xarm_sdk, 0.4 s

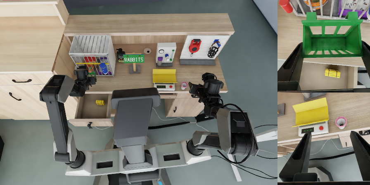R 285 -351 269, 84 0 -54, -16 -96 -25, 55. L 474 271 139, 76 3 -65, 2 -100 -3, 76. Camera -109 -16 997, 46 -3 -89, -10 -100 -2
right.set_servo_cartesian([284.8, -350.9, 269.4, -155.6, -53.4, -29.7])
right.set_gripper_position(443)
left.set_servo_cartesian([474.1, 271.4, 139.2, -177.6, -49.5, -0.7])
left.set_gripper_position(613)

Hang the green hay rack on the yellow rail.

right.set_servo_cartesian([284.8, -350.9, 269.2, -155.5, -53.5, -29.8])
left.set_servo_cartesian([504.2, 264.4, 159.3, -178.3, -50.5, -4.2])
left.set_gripper_position(281)
